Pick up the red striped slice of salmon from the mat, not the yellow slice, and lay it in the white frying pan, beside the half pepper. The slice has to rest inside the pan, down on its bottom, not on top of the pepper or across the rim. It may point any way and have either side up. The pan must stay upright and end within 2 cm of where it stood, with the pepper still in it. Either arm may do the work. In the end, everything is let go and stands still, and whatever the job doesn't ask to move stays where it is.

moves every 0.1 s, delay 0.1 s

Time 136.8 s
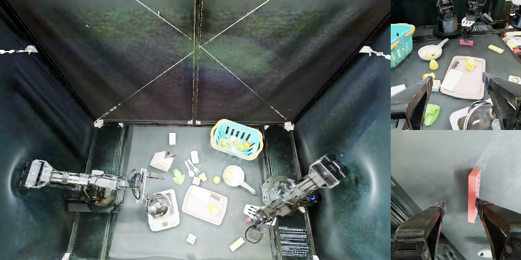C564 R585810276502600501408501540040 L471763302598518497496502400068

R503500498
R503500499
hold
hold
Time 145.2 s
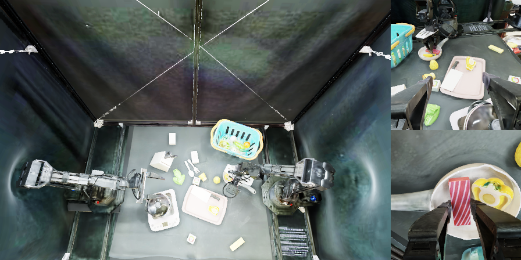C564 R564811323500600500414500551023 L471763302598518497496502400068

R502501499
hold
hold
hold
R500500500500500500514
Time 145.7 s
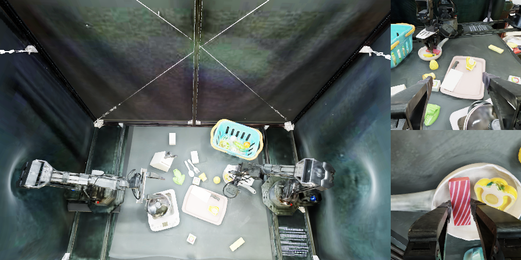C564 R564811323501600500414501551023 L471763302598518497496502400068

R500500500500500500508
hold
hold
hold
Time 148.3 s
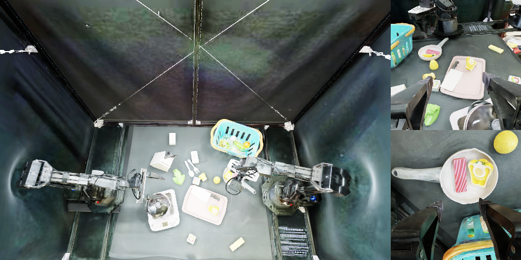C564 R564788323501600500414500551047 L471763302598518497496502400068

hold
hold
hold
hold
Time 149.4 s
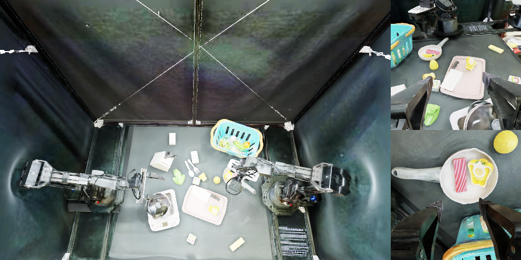C564 R564788323500600500414500551047 L471763302598518497496502400068

done
